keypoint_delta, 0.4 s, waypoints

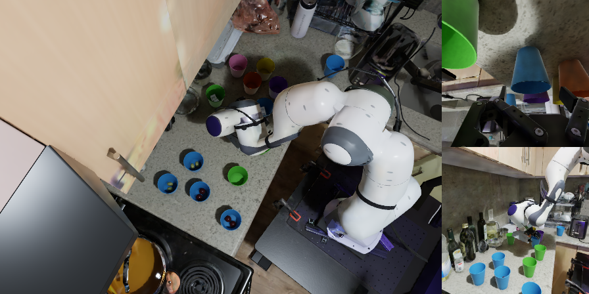R 157 1323 545, 52 72 46, -66 0 75, 87. Camera 1424, 0 96 28, 100 0 0

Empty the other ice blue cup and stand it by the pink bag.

R511541518501503499493501504
